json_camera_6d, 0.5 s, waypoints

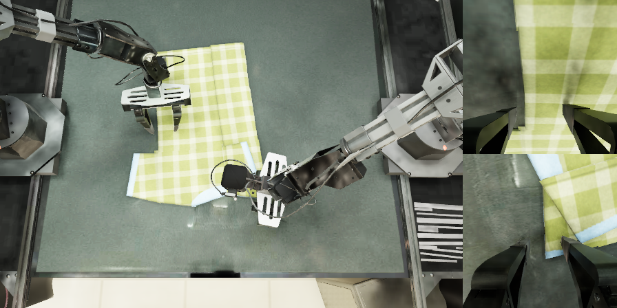R 59 98 848, -31 23 92, 16 -94 29, 32. L -164 -63 895, 6 58 81, 99 -13 2, 46. Camera 862, 0 -28 -96
{"right": {"position": [0.059, 0.098, 0.848], "rotation": [-0.937, -0.239, -0.253, 0.163, -0.944, 0.286], "gripper": 0.032}, "left": {"position": [-0.164, -0.063, 0.895], "rotation": [-0.113, -0.806, 0.581, 0.992, -0.126, 0.017], "gripper": 0.046}}

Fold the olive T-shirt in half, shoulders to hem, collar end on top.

{"right": {"position": [0.065, 0.097, 0.854], "rotation": [-0.943, -0.230, -0.240, 0.161, -0.947, 0.277], "gripper": 0.032}, "left": {"position": [-0.171, -0.059, 0.901], "rotation": [-0.111, -0.804, 0.584, 0.993, -0.113, 0.033], "gripper": 0.046}}
